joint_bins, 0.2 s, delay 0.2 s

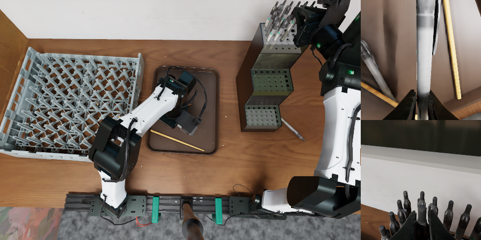R joints -13 93 99 -18 -33 -5, 489 -280 451, 93 33 -18, 33 -94 -3, 10. L joints -33 115 88 -65 1 93, 310 56 89, -4 2 -100, -82 57 4, 10. Camera 24 19 906, 34 1 -94, 2 -100 -1

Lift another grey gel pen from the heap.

128 128 124 132 128 128 0 127 124 136 122 134 95 0
